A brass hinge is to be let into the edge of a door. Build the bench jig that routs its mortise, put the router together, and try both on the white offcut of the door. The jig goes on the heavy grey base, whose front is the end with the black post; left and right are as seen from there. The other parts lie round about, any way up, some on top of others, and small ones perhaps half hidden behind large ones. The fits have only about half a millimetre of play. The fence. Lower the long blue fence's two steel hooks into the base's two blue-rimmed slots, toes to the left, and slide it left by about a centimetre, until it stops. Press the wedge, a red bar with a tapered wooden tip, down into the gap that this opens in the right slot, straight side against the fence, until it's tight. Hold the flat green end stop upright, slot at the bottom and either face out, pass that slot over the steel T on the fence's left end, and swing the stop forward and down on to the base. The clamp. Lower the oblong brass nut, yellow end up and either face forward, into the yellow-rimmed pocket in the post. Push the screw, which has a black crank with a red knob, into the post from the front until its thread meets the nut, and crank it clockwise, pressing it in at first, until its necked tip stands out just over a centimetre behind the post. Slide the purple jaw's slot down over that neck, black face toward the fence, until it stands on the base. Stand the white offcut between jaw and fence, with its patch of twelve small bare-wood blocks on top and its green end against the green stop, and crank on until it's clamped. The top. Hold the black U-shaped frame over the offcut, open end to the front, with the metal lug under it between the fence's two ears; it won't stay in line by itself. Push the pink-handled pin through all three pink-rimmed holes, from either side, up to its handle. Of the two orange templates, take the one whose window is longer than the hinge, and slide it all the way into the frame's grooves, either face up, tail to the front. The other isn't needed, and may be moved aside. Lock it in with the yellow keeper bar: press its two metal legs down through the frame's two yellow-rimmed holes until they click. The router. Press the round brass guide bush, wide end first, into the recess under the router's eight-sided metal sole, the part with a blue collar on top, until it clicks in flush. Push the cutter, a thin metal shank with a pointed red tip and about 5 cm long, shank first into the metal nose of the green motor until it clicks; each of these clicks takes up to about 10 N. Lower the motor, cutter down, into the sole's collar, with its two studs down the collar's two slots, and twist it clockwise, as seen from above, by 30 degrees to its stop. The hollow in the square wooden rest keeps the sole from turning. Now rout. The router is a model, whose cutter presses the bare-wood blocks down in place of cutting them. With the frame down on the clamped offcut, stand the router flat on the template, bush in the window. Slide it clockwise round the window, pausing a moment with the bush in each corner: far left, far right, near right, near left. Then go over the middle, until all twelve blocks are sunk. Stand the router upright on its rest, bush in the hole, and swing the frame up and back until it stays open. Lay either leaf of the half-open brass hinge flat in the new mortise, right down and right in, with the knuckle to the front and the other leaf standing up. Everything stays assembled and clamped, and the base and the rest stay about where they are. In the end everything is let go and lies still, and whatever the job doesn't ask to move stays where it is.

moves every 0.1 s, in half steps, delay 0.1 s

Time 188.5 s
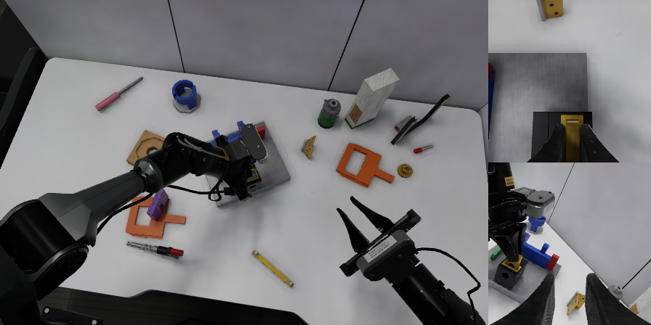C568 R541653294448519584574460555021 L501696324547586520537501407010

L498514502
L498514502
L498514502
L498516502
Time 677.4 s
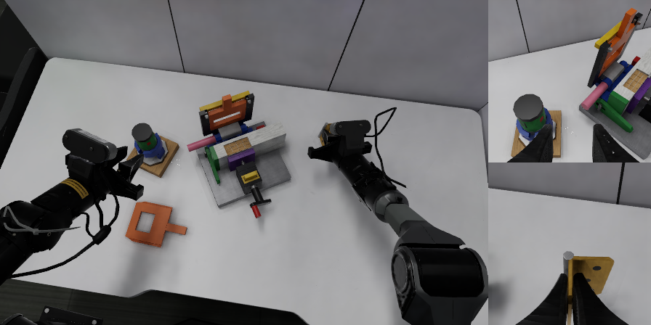C568 R548702353480555581598516513003 L446661321536557574589503454028

R522458512490540526498 L498486539532520533500
R515458508489540528498 L502482538534520533500
R513460504489538528498 L504480538534522533500
R506460501489538530498 L510480535534522533500
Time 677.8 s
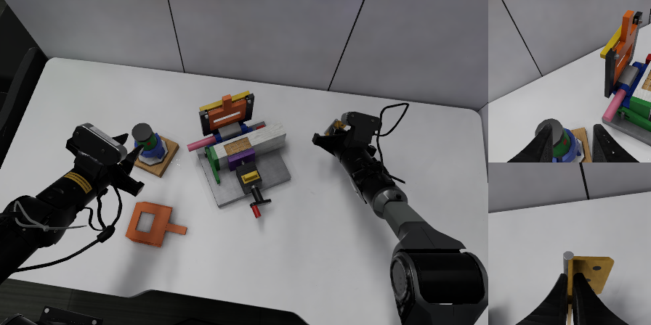C568 R551699354491561579595529488003 L446659326535550579580527447028

R502460498489536530498 L512480533534522533500
R495462495487534533498 L515480530534524533500
R492462491487534533498 L517480528534524531500
R486464488486532535498 L520480525532524531500
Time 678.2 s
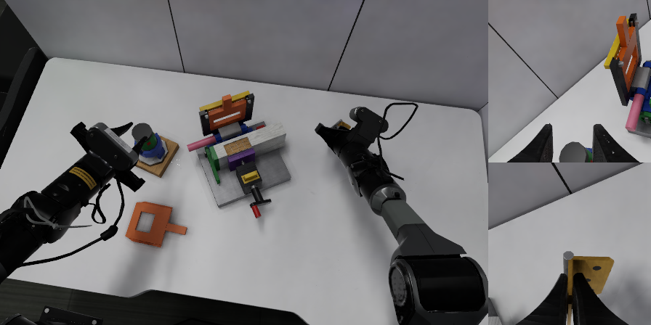C568 R552697352497567574584542466003 L448656330538542583566550444028

R482464487486530535498 L522482523532524531500
R473462484486528537498 L526484520532526531500
R468462481484526537498 L527484518533526529500
R462460480484526537498 L529486513531528529500
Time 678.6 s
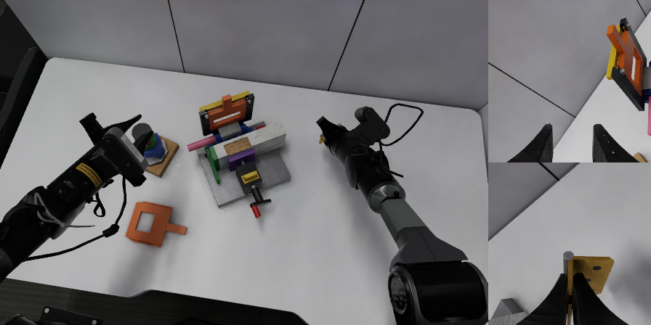C568 R549696349496574567568552448003 L452653332544534583547570446028

R458460479484524539498 L530486511531528529500
R451458476482522539498 L534490508531528527500
R447458474482520539498 L536492506531528527500
R441454473481520542498 L537492502531528525500
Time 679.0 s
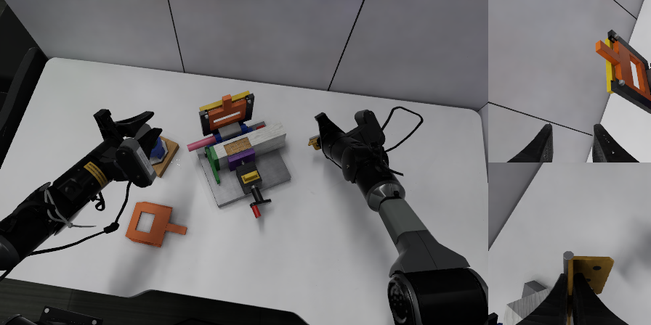C568 R542693345489579560548557433003 L457651333553528580526585454028

R438452470481518542498 L536494500531530525500
R434448469481516542498 L538496496531532525500
R429446465481514542498 L539498491531532525500
R425440464479510542498 L538502487530532523500
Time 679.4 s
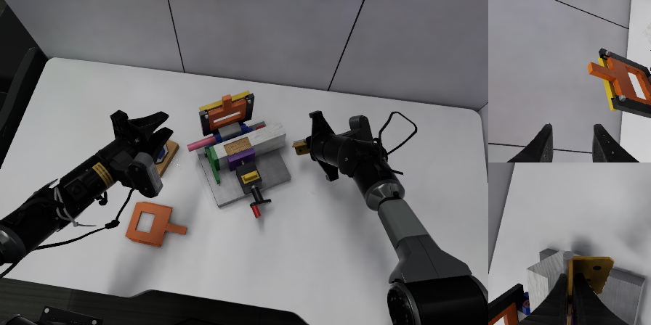C568 R533689339477583551528556422003 L463650332563523574506594466028

R423438462479508544498 L538504485530532523500
R445448473487506531498 L525504494519522515500
R447446472487504529498 L525506490518522513500
R442442469483504531498 L526506487521524515500
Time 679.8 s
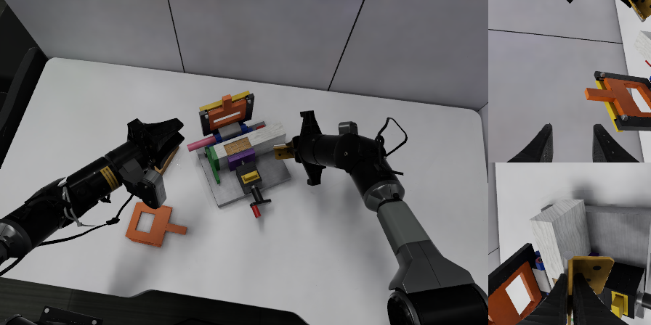C568 R522683334463582544512551415003 L469651328572520566491598480028

R449446472487502529498 L523506490516520513500
R444440467485500531498 L522508486518522513500
R439436464485498533498 L526510484518524513500
R446438467487498529498 L522510486516522511500
